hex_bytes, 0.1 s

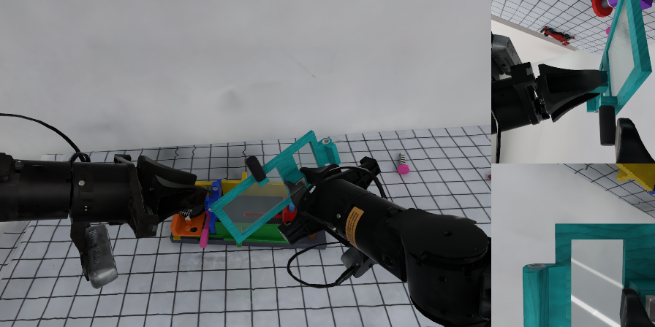R 66 335 278, -37 47 80, -80 28 -53, 22. L -79 294 236, 82 46 35, -49 22 84, 28. Camera 577, -3 72 69, 100 4 0

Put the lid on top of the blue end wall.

7FA8047FC800800800FFF7F880D82E800800800BB3
